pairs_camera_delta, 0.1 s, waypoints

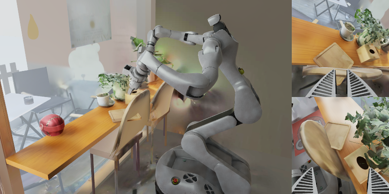R -20 -177 1912, -24 96 -18, -62 -1 78, 119. L -94 -35 1521, -29 43 86, 49 -70 52, 24. Base. Camera 728, 0 -94 -34

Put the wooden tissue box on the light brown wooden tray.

R: position x=+0 y=+0 z=+1 rotation rx=-0.1 ry=+0.3 rz=-0.1 | L: position x=+0 y=+0 z=+0 rotation rx=+0.4 ry=+0.1 rz=+0.2 | base forward=+16 left=-6 turn_left=+0.1
